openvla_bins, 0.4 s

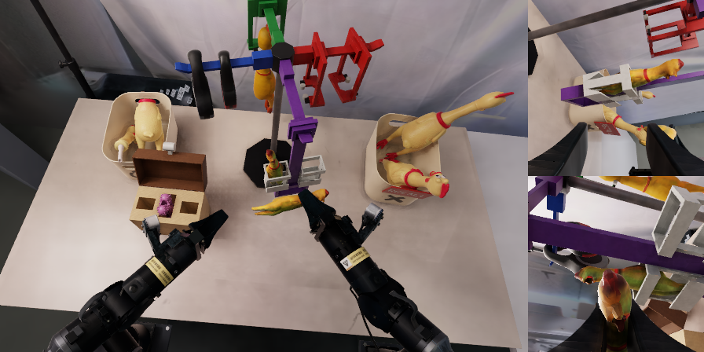R 85 44 610, -51 -74 43, 21 37 90, 11. L -94 89 625, 67 -58 46, 31 -35 -88, 45. Camera 902, 2 -44 -90

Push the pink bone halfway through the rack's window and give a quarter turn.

133 113 120 142 171 104 0 105 123 146 131 74 142 117
